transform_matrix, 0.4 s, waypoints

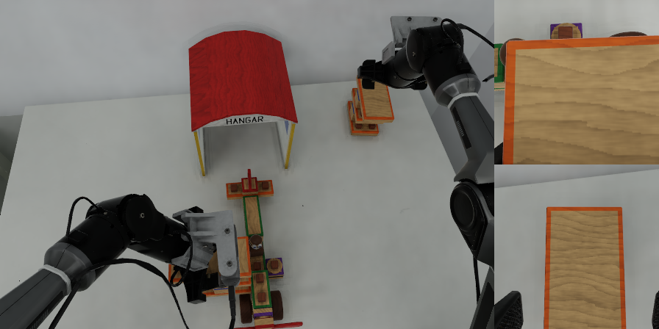R 543 -306 173, 48 -7 -88, -14 -99 0, 74. L 218 60 139, -5 -49 -87, -100 2 4, 63. Camera 31 36 772, 50 -6 -86, -11 -99 0
right matrix: 0.867 -0.140 0.478 0.543 -0.121 -0.990 -0.071 -0.306 0.483 0.003 -0.876 0.173; gripper: 0.074
left matrix: 0.000 -0.999 -0.046 0.218 -0.869 0.023 -0.495 0.060 0.495 0.040 -0.868 0.139; gripper: 0.063

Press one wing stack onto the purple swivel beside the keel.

right matrix: 0.868 -0.141 0.477 0.543 -0.122 -0.990 -0.071 -0.306 0.482 0.003 -0.876 0.173; gripper: 0.075
left matrix: -0.005 -0.998 -0.063 0.215 -0.880 0.035 -0.474 0.064 0.475 0.053 -0.878 0.129; gripper: 0.023
